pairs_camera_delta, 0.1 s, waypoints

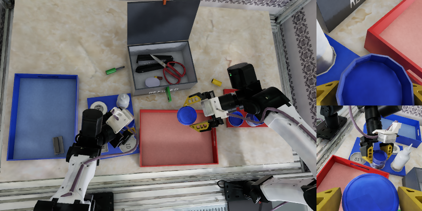R 96 29 698, -93 29 22, -30 -96 2, 59. L -116 63 824, 53 -27 81, 67 71 -20, 59. Camera 860, 19 -21 -96

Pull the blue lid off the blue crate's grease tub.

R: position x=-1 y=-1 z=+0 rotation rx=-0.3 ry=+0.0 rz=+0.2 grip=-40 | L: position x=+0 y=+1 z=+3 rotation rx=+0.3 ry=-1.0 rz=+1.6 grip=-41
